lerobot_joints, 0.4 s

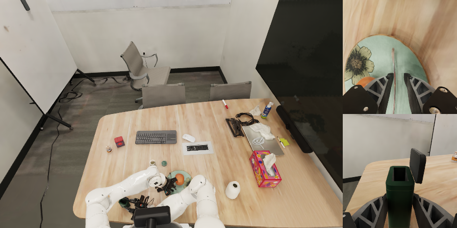R joints -26 -80 -41 -92 60 -29 -36, 291 215 41, 39 90 -21, 92 -40 0, 32. L joints 32 -66 -6 -91 23 -9 -59, 363 -93 33, -1 -44 -90, -28 86 -42, 18. Camera -122 -66 1248, 70 -4 -71, -9 -100 -3
{"right_j1.pos": -26.2, "right_j2.pos": -79.6, "right_j3.pos": -41.3, "right_j4.pos": -92.1, "right_j5.pos": 60.1, "right_j6.pos": -29.0, "right_j7.pos": -36.0, "right_grip.pos": 38, "left_j1.pos": 31.7, "left_j2.pos": -65.8, "left_j3.pos": -6.2, "left_j4.pos": -90.9, "left_j5.pos": 23.2, "left_j6.pos": -9.3, "left_j7.pos": -59.2, "left_grip.pos": 21}

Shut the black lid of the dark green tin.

{"right_j1.pos": -26.2, "right_j2.pos": -79.6, "right_j3.pos": -41.3, "right_j4.pos": -92.1, "right_j5.pos": 60.1, "right_j6.pos": -29.0, "right_j7.pos": -36.0, "right_grip.pos": 26, "left_j1.pos": 27.0, "left_j2.pos": -57.5, "left_j3.pos": -10.2, "left_j4.pos": -101.2, "left_j5.pos": 17.0, "left_j6.pos": -9.6, "left_j7.pos": -66.3, "left_grip.pos": 28}
